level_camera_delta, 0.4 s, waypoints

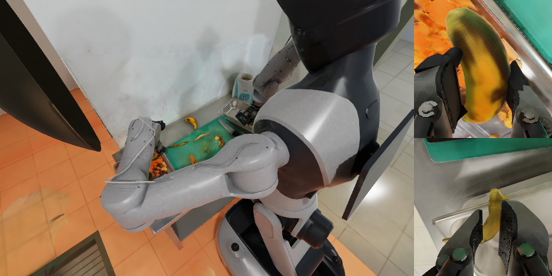R 246 748 698, -7 100 -4, -51 0 86, 13. L -241 755 514, -6 96 28, 98 11 -17, 32. Camera 859, 0 78 62, 100 0 0

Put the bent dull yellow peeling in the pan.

R542527568500501500494 L501514393500467500494
